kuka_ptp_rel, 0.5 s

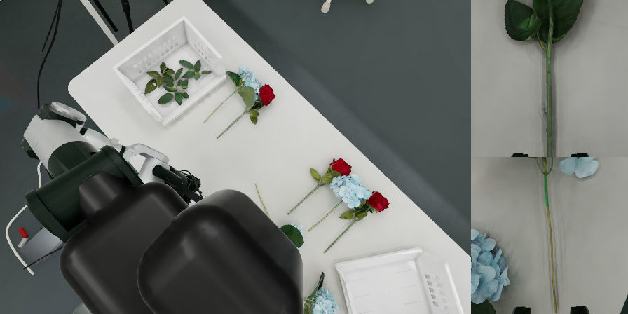R joints 54 -27 29 -139 38 51 25, 21 -260 141, 36 -24 -90, -91 -32 -28, 23. L joints -1 61 -56 -120 21 28 104, 71 152 72, 12 -49 -86, -97 -24 1, 24. Camera 153 20 1056, 13 13 -98, 72 -69 0

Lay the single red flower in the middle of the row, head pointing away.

R: GRIP(23.9)
L: PTP_REL {A1 -1.78, A2 -5.61, A3 -0.64, A4 5.83, A5 0.99, A6 0.06, A7 3.04}
L: GRIP(23.5)
